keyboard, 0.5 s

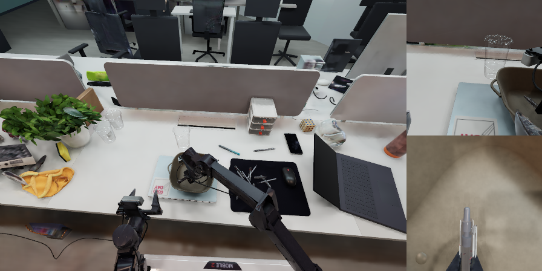R -55 801 433, -28 91 30, 83 7 56, 9. L -225 694 303, 4 4 100, 100 -7 -4, 86. Camera 859, 0 75 66, 100 -1 0

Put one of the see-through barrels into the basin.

R> d1 f6 x9
